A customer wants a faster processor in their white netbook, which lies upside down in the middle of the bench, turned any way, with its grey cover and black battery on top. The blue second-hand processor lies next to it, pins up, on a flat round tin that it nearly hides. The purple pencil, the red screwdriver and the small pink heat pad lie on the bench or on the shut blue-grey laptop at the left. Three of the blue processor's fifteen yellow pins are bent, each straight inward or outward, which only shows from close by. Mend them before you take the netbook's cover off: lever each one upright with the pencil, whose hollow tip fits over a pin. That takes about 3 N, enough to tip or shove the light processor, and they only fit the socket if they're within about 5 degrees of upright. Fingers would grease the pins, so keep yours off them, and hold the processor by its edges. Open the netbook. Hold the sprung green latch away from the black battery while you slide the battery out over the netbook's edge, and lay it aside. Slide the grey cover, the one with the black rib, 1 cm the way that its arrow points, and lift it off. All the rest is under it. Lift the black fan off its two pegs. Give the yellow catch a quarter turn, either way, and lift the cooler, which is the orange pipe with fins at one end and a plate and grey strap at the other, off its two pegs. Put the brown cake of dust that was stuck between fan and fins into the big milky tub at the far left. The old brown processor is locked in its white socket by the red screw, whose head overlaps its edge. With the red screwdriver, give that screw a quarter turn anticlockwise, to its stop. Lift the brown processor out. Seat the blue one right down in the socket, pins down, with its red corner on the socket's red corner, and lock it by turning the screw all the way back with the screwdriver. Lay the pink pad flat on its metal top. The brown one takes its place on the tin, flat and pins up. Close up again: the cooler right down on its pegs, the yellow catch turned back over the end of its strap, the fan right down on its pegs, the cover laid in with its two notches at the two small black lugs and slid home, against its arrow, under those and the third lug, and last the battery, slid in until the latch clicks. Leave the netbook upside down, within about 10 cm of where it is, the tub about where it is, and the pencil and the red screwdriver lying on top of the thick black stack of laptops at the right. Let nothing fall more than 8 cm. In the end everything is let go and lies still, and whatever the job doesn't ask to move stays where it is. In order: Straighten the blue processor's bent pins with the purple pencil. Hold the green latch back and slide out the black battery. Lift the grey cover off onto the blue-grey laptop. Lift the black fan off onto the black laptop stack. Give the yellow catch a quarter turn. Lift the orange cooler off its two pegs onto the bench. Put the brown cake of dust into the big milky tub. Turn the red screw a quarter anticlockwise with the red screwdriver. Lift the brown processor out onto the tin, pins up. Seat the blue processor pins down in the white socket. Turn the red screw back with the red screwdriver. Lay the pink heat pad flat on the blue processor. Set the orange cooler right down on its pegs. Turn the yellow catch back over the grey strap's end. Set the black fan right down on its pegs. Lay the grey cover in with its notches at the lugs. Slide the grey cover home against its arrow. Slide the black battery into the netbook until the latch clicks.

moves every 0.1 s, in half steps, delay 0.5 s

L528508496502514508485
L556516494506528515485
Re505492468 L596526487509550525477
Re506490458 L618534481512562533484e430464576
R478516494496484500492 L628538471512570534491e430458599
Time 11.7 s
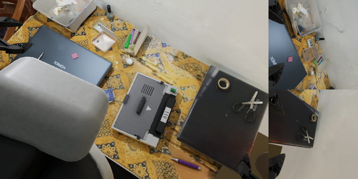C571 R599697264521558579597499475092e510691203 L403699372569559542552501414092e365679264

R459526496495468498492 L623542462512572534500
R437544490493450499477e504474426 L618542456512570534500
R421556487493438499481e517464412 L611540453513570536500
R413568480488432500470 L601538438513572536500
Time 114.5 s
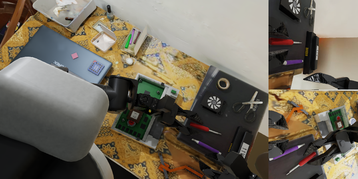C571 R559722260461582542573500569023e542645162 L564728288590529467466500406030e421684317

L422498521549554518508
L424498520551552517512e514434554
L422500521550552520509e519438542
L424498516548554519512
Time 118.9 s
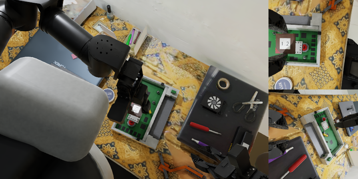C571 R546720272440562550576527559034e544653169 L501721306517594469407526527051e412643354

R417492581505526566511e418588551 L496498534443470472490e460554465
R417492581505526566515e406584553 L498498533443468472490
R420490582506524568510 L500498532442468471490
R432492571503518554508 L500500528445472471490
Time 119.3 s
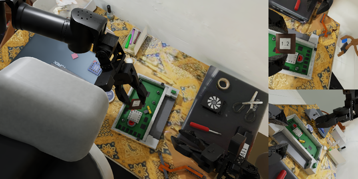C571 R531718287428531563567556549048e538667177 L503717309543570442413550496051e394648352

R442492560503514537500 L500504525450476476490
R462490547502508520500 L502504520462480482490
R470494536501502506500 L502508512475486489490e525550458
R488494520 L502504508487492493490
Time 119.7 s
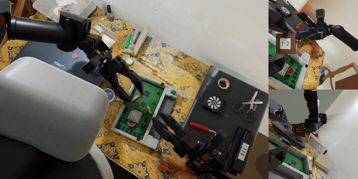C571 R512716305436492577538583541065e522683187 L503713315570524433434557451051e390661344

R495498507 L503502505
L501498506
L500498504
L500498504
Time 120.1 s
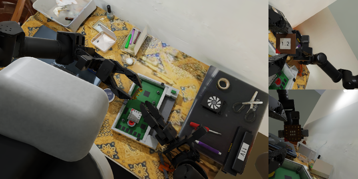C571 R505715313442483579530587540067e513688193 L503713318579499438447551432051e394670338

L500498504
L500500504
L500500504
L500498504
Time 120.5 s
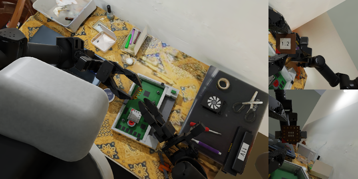C571 R505715314442483579530587541067e513688194 L503713318580497439449550430051e395673335

hold
hold
L500500504
L500500504
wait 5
R487494517499498503500
R475490533499496503500
R473488534
R481492527
R489498513499498503470
R496498505501498502471
R500498500500500500477e513496495
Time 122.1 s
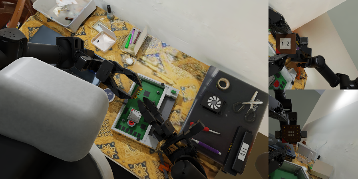C571 R502714317441483579528587540067e513689196 L503713318580497440449550430051e395673335

R500498500500500500488e512496493
R499500498500500500488
R499500498500500500488
hold
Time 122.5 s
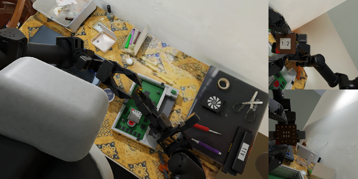C571 R500713321440482578527587541051e512690199 L503713319580497440449550430051e395673335

L499500498500502500518
L499500498500502500518
L495500503501500502514
L490502510501498502506
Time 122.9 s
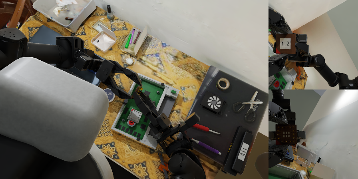C571 R500713321440482578527587541051e513689198 L503713319580497440449550430051e395673335

R510504481500496496490 L466504529504502502500
R521510463500492488490e534486479 L445504545506504503500
R499514478501480465490 L436518557526518517500
R470512501501468444490 L435526555544532528500e484446546
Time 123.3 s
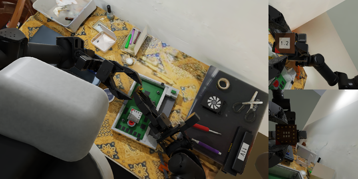C571 R500713321440482578527587541051e514689198 L503713318579497439448550430066e395672336

R456496516506460437490 L442514560551538529500e491438549
R456498516506458434490 L447510557552538528500
R456500516504458434490 L451510555552540528500
R456500516504460434490 L447512553552540530500
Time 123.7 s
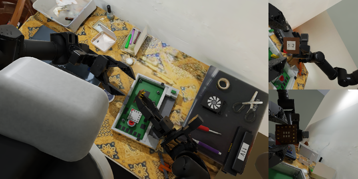C571 R501716316433491574535584542051e520687197 L493715324574507433440552439067e393668339

R456498516505460435490 L449514552552540530500
R453498515505458435490 L447512553552540530500
R454498517506458434490 L448512550552540530500e511470515
R454496517506456434490e528462627 L447512548551540529500e510478510
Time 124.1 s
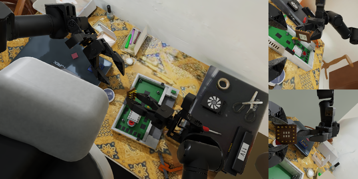C571 R492718318419526552555561556051e533683205 L480720335546548426416551480067e392657348

R454500517504456434490 L456512543546538525500
R453498518505456435490 L459512541544536526500
R454530517505460440490 L474524524526524517500
R456562516503464445490 L492534507510512506500
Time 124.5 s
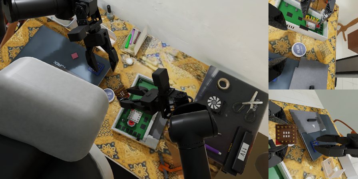C571 R484720320428563530559532574051e543676223 L467725345509581442407527524067e395648353

R469594506500480468490 L495526503
R483606507500494488490 L495510498
R501588497
R498554492 Le503488505
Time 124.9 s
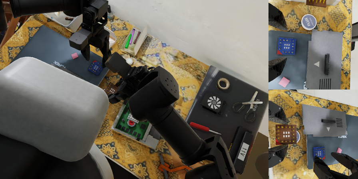C571 R475723324457589516544505590051e544669247 L459728353484594469413502550067e397645354

R500522500500500500514 Le503486505
R500508500500500500514 L497500502
R501500502500500500511
hold
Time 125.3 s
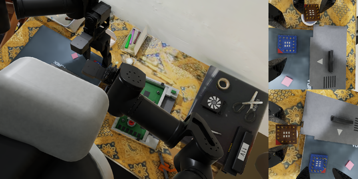C571 R470742325469594513536500593051e538667257 L459731353483594471414500552067e399645354

hold
hold
hold
hold
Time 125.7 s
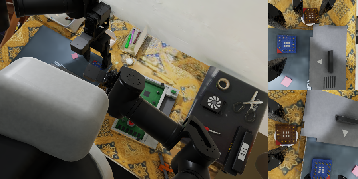C571 R470744325469594513536500593063e537669256 L458732353482594471414500552067e399644355

hold
L501514502
L499528503499500503500
L497534502
L498532497
L498518497500500500471
L498508497500500500471
L499504498500500500477
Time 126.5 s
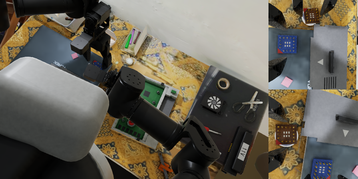C571 R470744325469594512536500593063e537669256 L458734354482594471414500551067e400645355

L497504499500500500488
L497504499500500500488
L497502499500500500488
hold
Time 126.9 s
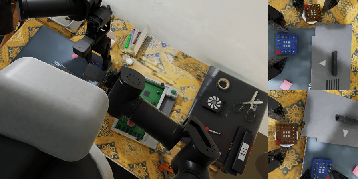C571 R470744325469594512536500593063e537669256 L458737354482594471414499551051e402646354

hold
L500478500
L500454500
L513424490501500493490
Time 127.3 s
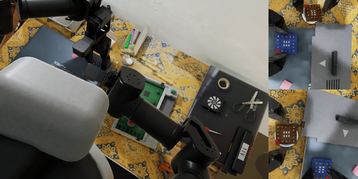C571 R470744325469594512536500593063e537669256 L458737354482594471414500551051e401646354

L525406479500500484490
R502472499 L541420463501502458490
R503442498 L552442454502500435490
R523404496507492508500 L547460448499500429490
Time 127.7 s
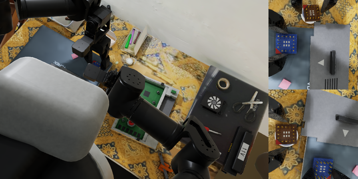C571 R470744325469594512536500593063e537669256 L458734353482594470414499551051e398644354

R546386488512484516500 L542470449499500429490
R571400487522474527500 L541472447499500429490
R551444489519478521500 L515484466499500462490
R561466482516482523500 L516486463499500462490
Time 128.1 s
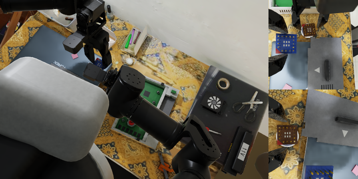C571 R470736324467594512535500594063e543665253 L468718345516594470419530551051e383638352

R530466481513478523500 L522488478500500468490
R566470486515482522500 L513490463497502463490
R538468486516478523500 L520488479498500469490
R565472484515480526500 L515492462498500464490
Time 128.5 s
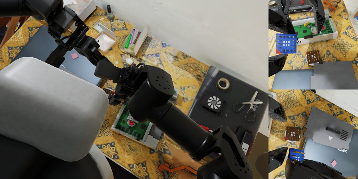C571 R481720323454587517523493597063e554659244 L475713337549582470436558550051e367636346

R541470484513480523500 L520490475499500470490
R566468486515480526500 L514496455495502464490
R540468485516478523500e491516492 L517490477498500469490
R565466489517478527500e484526512 L515498457495500464490e495536482
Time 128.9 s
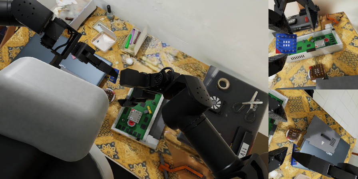C571 R489710319433572515503482598063e561656230 L482709332573561470458575551051e360634342

R536470487514480524500 L519490478499500470490
R544478496513484523500 L521496460495500464490
R534464483519472530500 L540476461500498438490
R511488496511486519500 L537488440495500434490
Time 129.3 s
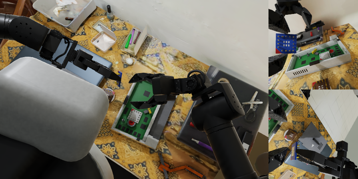C571 R498704316421560511492472596063e562657226 L485707327585544470475583550051e358636340

R478514506 L535494444495500438490
R474512499 L529498463496498456490
R488506495e508490502 L523502471498500471490
R496502498e508486502 L511502487499500487490
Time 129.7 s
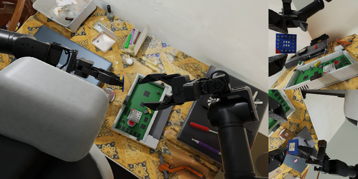C571 R506695312409541501481455587063e558661230 L493700319595505470512585551051e361649335

L505506497
L500504500
hold
hold
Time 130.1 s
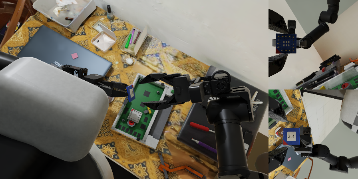C571 R502697312408539501481455587063e557662233 L498698313592477470536579550051e367663331

R481506499502500499500
R463512500502500495500
R460516495
R469514494
R484510495498500501474
R492504498498500501474
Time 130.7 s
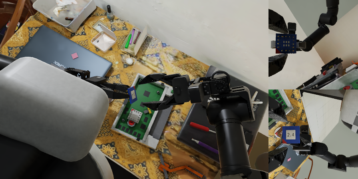C571 R501697313409541501481455587063e557661233 L498698312592476470537579549051e369665330

R495502498498500501480
R495502498498500501488
R496502500500500500488
R496500500501500502488
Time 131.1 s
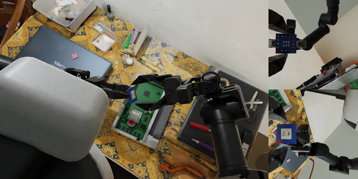C571 R496699312409542501480455587055e557662232 L498699312592476470537579549051e369665330

R495500498
R495500498
R496500500
R496500500
R496500500
R496500500
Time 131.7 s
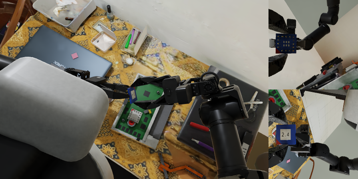C571 R496700312409542501480455587051e557662232 L498699312592476470537579549051e369666330

R496498500
R496498500
R496498500
R497498499 L500498500499500498518
R497498499 L500498500499500498518
R497500499 L495502503500500500514
L489506509501500502506
R521496497500498496490 L471512514
R544490496501496490490 L457516517
R538510494511486466490 L456520520
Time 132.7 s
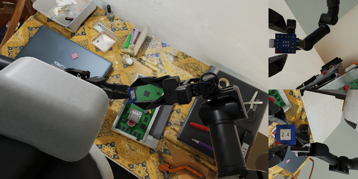C571 R495700312409541501480455587051e557662232 L499698311592475470538579549064e368665330

R517534490518474446490 L462516519
R499542487519466441490 L477510513
R498544485520466438490 L489508509
R498544485520466438490 L496504505
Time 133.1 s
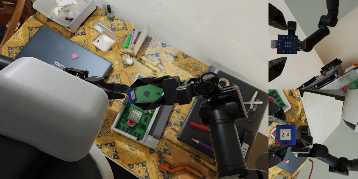C571 R499700311412547499474455586051e558660233 L493699313592475469538579549067e367664330

R498544485520466438490 L497504506
R496546484520466438490 L497504506
R495546482520464438490e496484534 L497504506
R492568482517468449490e490496531 L497504506
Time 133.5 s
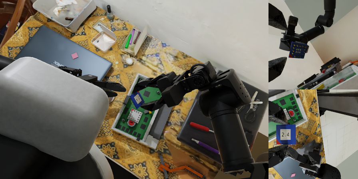C571 R500709309437577491443462573051e560656236 L490701314592475469538579549067e365662330

R495590480514474455490 L497504506
R495590480505486476490 L498504504
R492578482497494495490 L498504504
R506552494 L498502504
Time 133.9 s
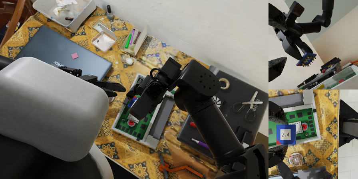C571 R500721306484599496413488548051e558655241 L490701314592475469538579549067e365662330

R504532495 L499504503
R504514500e505492502 L498504501
R505506497e505490502
R510500501
